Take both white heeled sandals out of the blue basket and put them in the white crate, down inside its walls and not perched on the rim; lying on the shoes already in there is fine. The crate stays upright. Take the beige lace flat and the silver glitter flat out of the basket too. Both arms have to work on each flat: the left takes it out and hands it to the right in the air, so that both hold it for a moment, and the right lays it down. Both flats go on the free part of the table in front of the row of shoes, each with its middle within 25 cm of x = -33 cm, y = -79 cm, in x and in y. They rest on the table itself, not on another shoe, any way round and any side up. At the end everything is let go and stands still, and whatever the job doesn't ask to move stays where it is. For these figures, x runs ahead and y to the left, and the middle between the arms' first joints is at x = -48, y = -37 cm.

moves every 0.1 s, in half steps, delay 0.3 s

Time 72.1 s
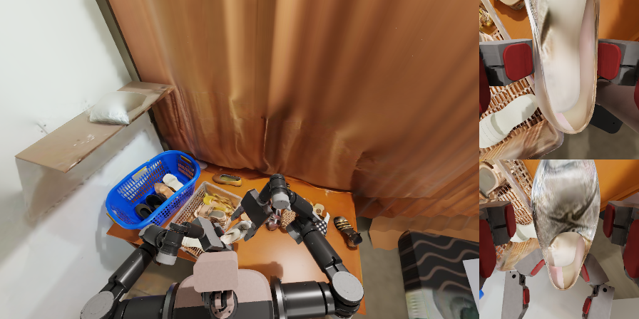C548 R490760357463592494553516416106e567704346 L474760346532592523548505413039e398705333

hold
hold
R500500500500500500460
R500500500500500500460
R500500500500500500460
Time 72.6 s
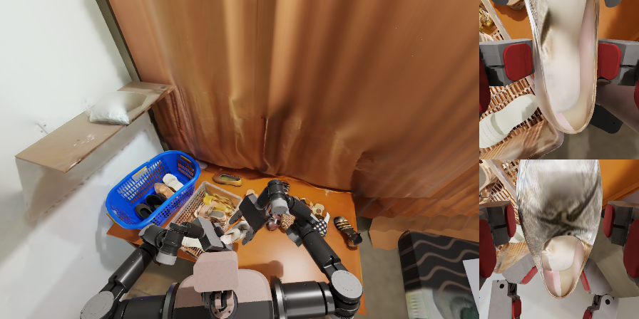C548 R489761356462592494552516416106e567708346 L474760346532592523548505413039e398705333

R500500500500500500460
R500500500500500500460
R500500500500500500460
R500500500500500500460
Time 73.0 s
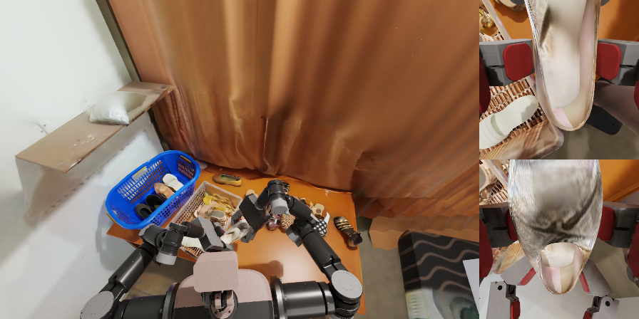C548 R489761356462592493553516416054e567708346 L474759347533592524549505413038e398705333

R500500500500500500460
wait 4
L500498500500500500540
L500498498500500500540
L500498498500500500540e524524494
L500498500500500500513e529530492
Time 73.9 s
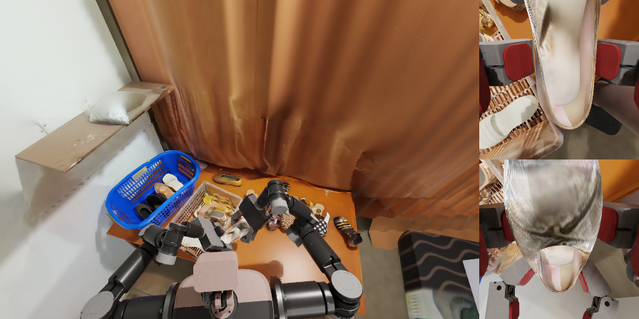C548 R489761356462592493553516416051e567708346 L474759347533592524549505413038e399706333

L504498496498502498511
L502498498
L497486492
L493476486502500500500e522498493
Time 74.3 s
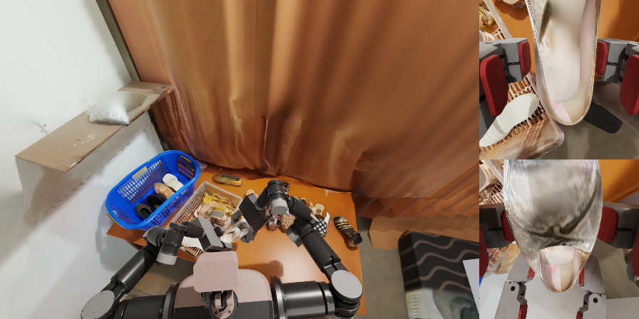C548 R489761356462592494552516416051e567708346 L474760347532592523549505413080e402708332

L495454482504508496500e520492493
L497438478506514492500
L499446490508514493500
L502462500508514493500
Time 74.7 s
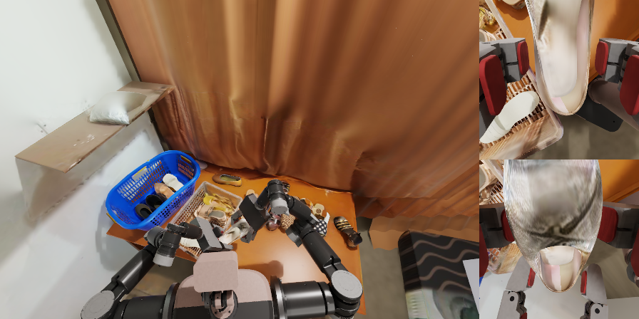C548 R489761356462592494552516416051e567708346 L473755344533591523547505412080e403707332

L500480502504508496500
L498494500
hold
hold
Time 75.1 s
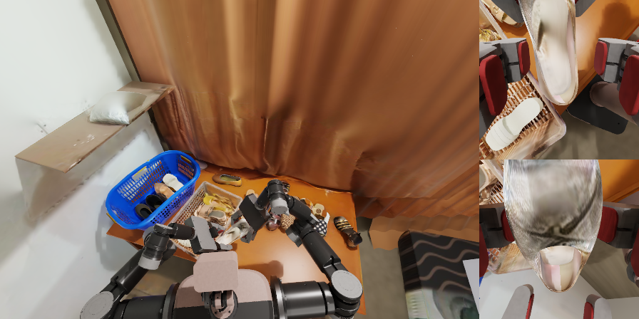C548 R489761356462592494552516416051e567708346 L473746343539588525539508408079e403704332

hold
hold
hold
hold
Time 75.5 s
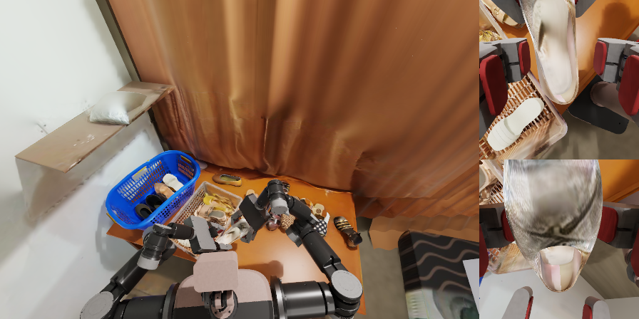C548 R489761356462592494552516416051e567708346 L472746343539589525539509408081e403704332

hold
hold
hold
hold
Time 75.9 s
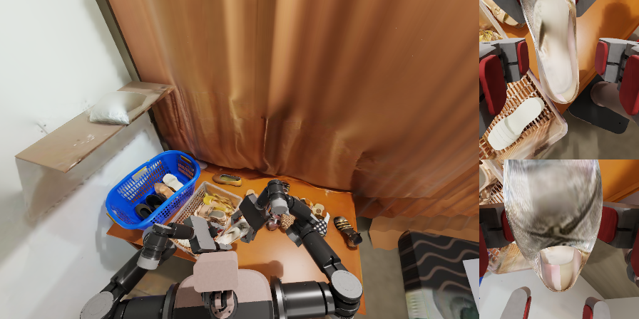C548 R489761356462592494552516416051e567708346 L472746343539589525539509408082e403704332

hold
hold
hold
hold
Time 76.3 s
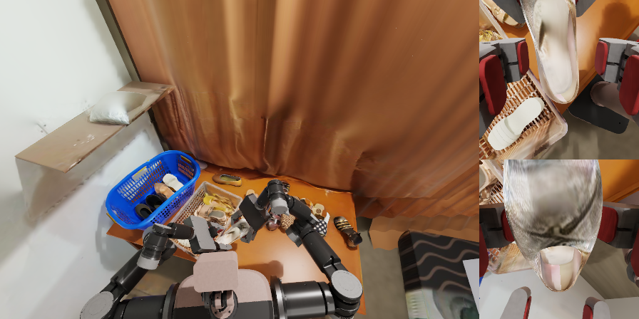C548 R489761356462592494552516416051e567708346 L472746343539589525539509408081e403704332

hold
hold
hold
hold
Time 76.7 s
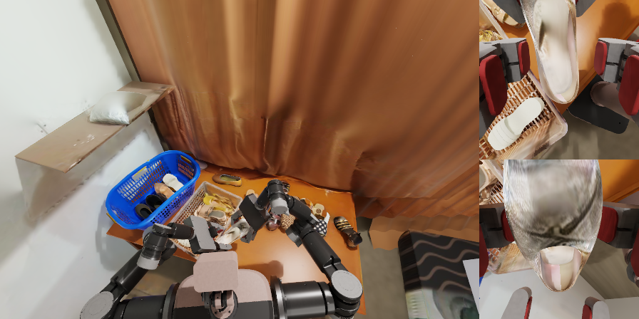C548 R489761356462592494552516416051e567708346 L472746343539589525539509408080e403704332

hold
hold
hold
hold
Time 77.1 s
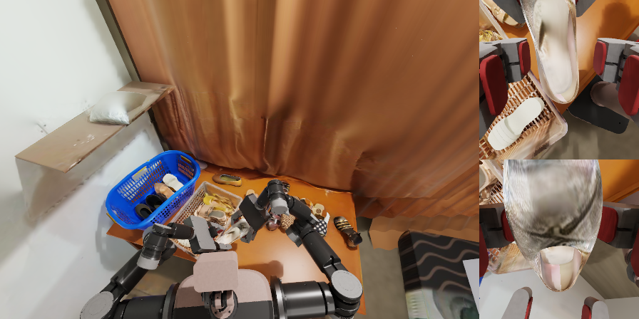C548 R489761356462592494552516416051e567708346 L472746343539589525539509408081e403704332

hold
hold
hold
hold
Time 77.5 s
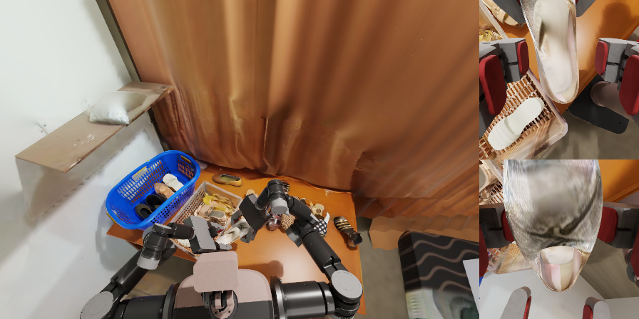C548 R489761356462592494552516416051e567708346 L472746343539589525539509408082e403704332

hold
hold
hold
hold
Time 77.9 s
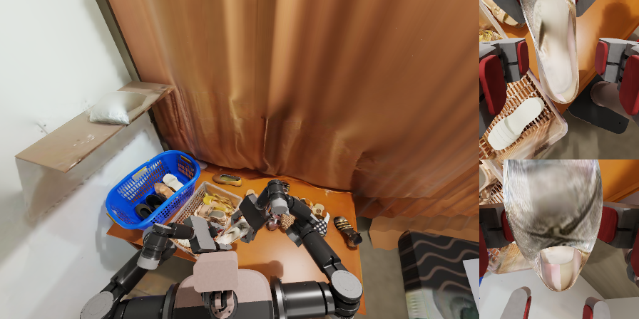C548 R489761356462592494552516416051e567708346 L472746343539589525539509408080e403704332

hold
hold
R506504496496500502490e506506500
R525518490486498505490e524532501
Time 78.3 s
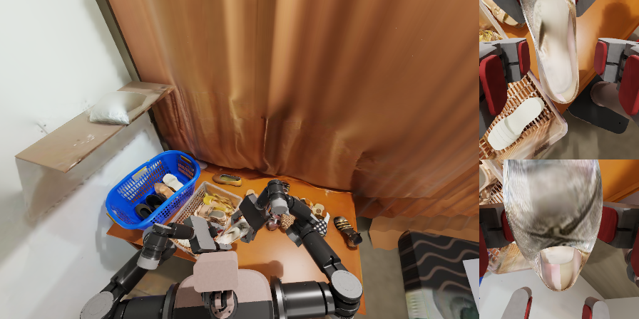C548 R489761356462592494552516416051e567709346 L472746343539589525539509408080e403704332

R549538483477498513490e550564499
R574552475471498518490e577592489
R594562470469500522490e592606474
R608566465470504524490e601610454
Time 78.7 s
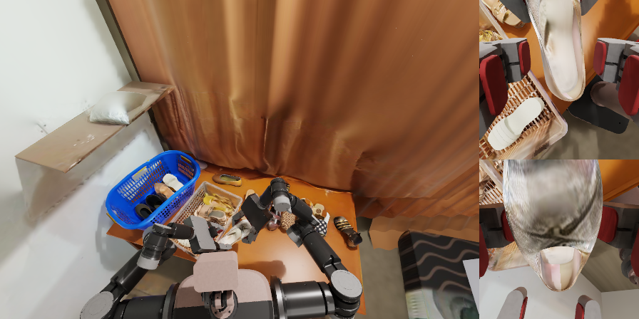C548 R492763354459590487553512416051e571713346 L472746343539589525539509408081e403704332

R619570461475506522490e604604436
R625568458481508519490e601588424
R621562453489508513490e591570418
R607552455496506508490e577550423
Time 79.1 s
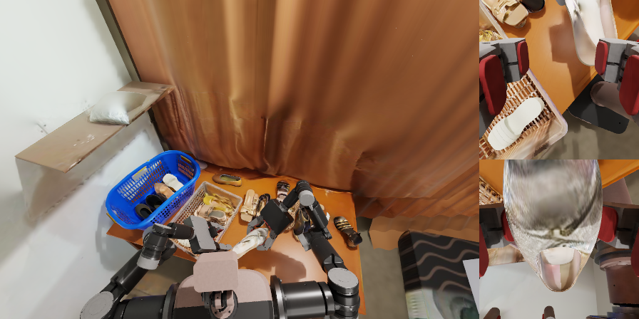C548 R516778346443575467552502415051e592736337 L472746343539589525539509408082e403704332

R584538463498506504490e556530439
R552522477e532516462
R519510491e513504485
R504502498
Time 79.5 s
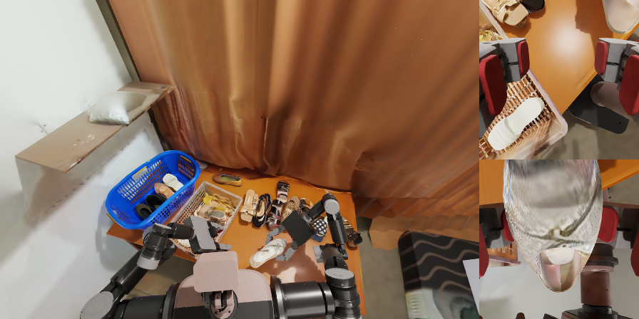C548 R536788338437569466549502413051e607748324 L472746343539589525539509408080e403704332

hold
hold
hold
hold
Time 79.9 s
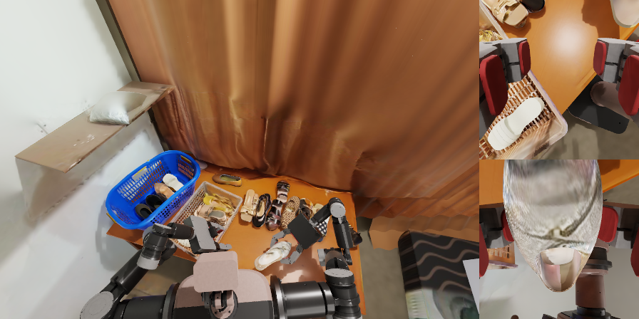C548 R541790336436569467548502412051e611749320 L472746343539589525539509408081e403704332

hold
R508506499500502500490e506504492
R532526494498508502490e522512467
R565548490496518500490e542518436
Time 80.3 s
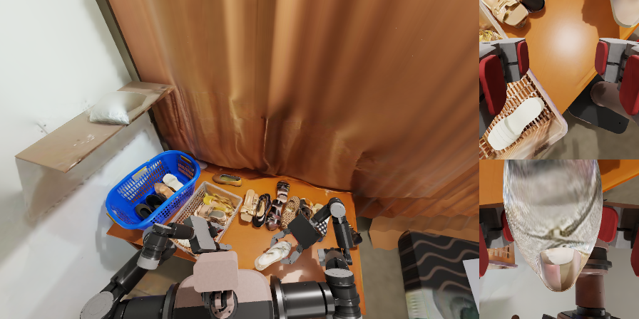C548 R541790336436569467548502412051e612750319 L472746343539589525539509408082e403704332

R599566480496524496490e558516413
R626574470501524490490e564504398
R645570461503520482490e565490396
R649560453503516478490e558476405
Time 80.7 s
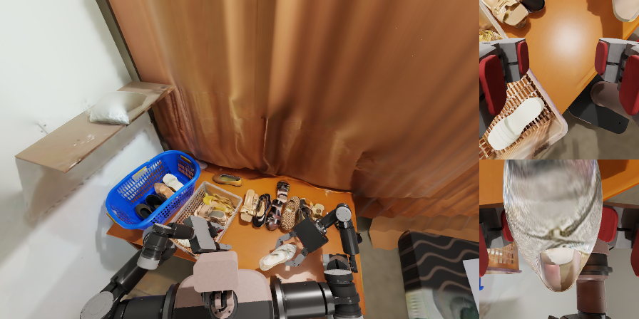C548 R553799334433569473538501408051e619751308 L472746343539589525539509408080e403704332

R637544454503510478490e549468421
R611526463503504480490e536468442
R568514476503502486490e520478467
R527506490e507492486
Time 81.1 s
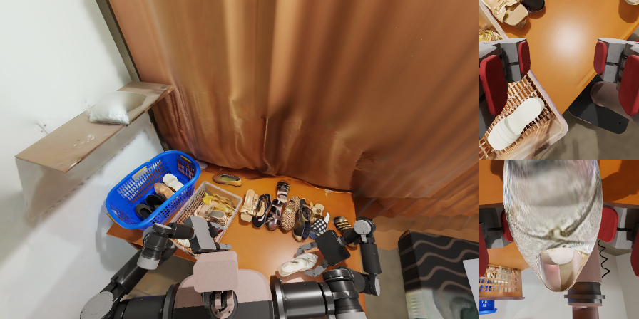C548 R579810327439577482528500404051e629750291 L472746343539589525539509408080e403704332

R504500498
hold
hold
hold
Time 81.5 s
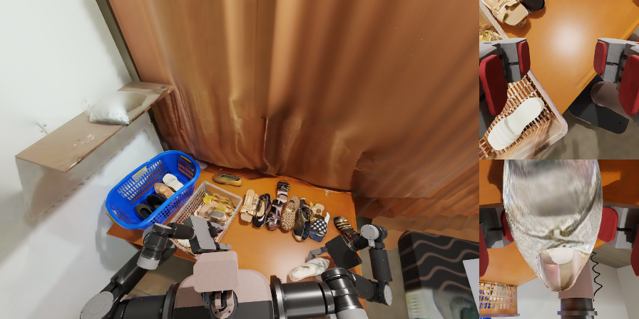C548 R591813323445582484526500404051e633746284 L472746343539589525539509408081e403704332

hold
hold
hold
hold
